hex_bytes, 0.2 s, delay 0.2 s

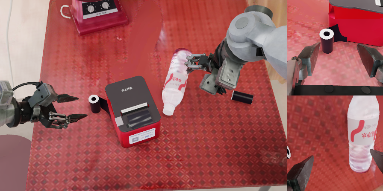R 165 816 570, -17 93 32, -93 -26 26, 88. L -173 829 483, 73 55 40, 48 -1 -88, 58. Camera 914, 0 85 53, 100 0 0

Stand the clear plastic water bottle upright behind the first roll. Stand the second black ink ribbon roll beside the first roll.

80A84380A7E17F080C0007DD7E47FD7E17EC80A514
